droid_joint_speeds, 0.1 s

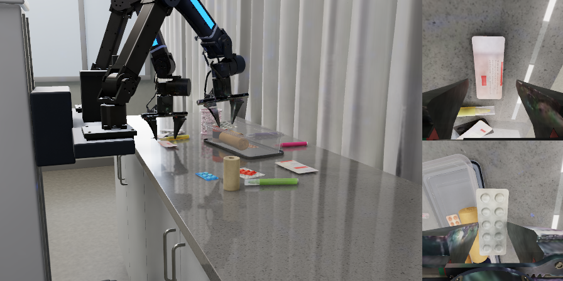R joints 27 122 82 -42 1 -61, 370 -70 104, 12 2 -99, -99 5 -11, 43. L joints -31 112 42 -21 0 -129, 219 119 34, -2 1 -100, -99 -14 2, 67. Camera -118 -1252 311, 34 92 -20, 94 -35 0

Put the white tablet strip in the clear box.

[0.04, 0.45, 0.84, -0.26, 0.04, -0.22, 0.68, 0.00, 0.00, 0.01, -0.01, 0.00, 0.00, 0.19]
